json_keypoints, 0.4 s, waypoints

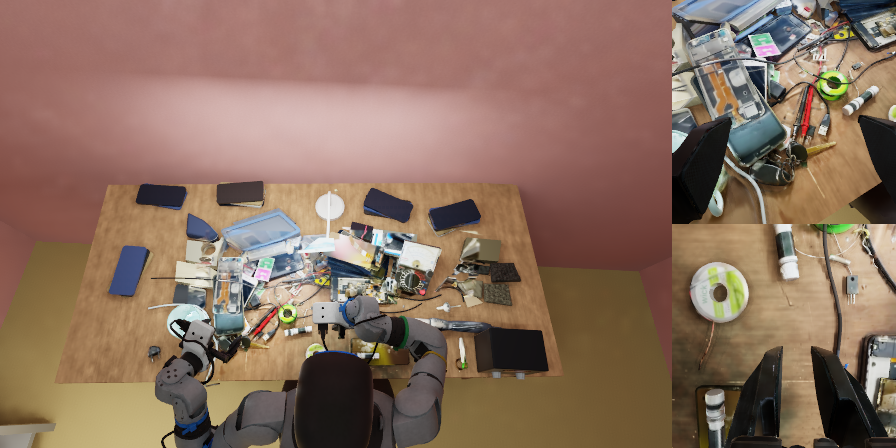R 215 15 64, -3 39 -92, 100 5 0, 19. L 166 270 169, 73 -34 -60, -39 -92 4, 82. Camera 11 16 1092, 43 1 -90, 4 -100 1
{"right": {"points": [217.6, -31.5, 174.2, 195.1, 14.3, 63.9, 233.9, 16.4, 63.7]}, "left": {"points": [78.3, 310.6, 240.2, 145.7, 223.5, 170.5, 185.8, 316.9, 166.7]}}

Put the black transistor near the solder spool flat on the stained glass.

{"right": {"points": [270.3, 25.4, 156.4, 247.4, 70.6, 46.0, 284.9, 72.6, 45.5]}, "left": {"points": [78.4, 310.6, 240.3, 145.7, 223.5, 170.6, 185.8, 317.0, 166.8]}}
